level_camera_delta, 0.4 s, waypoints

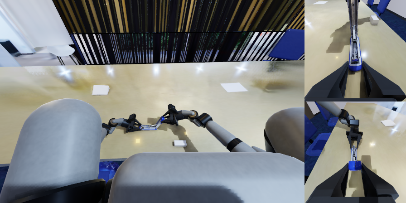R 68 565 379, -90 43 2, 1 -3 100, 31. L -87 660 377, 89 46 -3, -3 0 -100, 35. Base. Camera 672, 0 72 69, 100 0 0

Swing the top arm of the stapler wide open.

R540540500498503499495 L499498501501500500495 B500500499
